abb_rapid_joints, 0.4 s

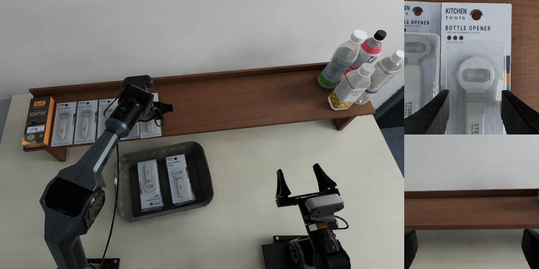R joints 4 2 0 2 4 0, 190 -290 242, 100 6 0, 6 -100 -3, 100. L joints -21 116 -104 12 64 -33, 449 116 184, 39 1 -92, 4 -100 1, 46. Camera -3 9 902, 45 -7 -89, -11 -99 2
T_ROB_R: MoveAbsJ [3.9,1.6,0.1,1.6,3.6,-0.1], vmax, fine, tool0;
T_ROB_R: g_MoveTo 99.8;
T_ROB_L: MoveAbsJ [-21.3,116.0,-103.8,11.7,63.7,-33.3], vmax, fine, tool0;
T_ROB_L: g_MoveTo 45.7;

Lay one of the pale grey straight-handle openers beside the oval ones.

T_ROB_L: MoveAbsJ [-20.7,118.5,-109.4,10.4,66.1,-31.0], vmax, fine, tool0;
T_ROB_L: g_MoveTo 39.3;
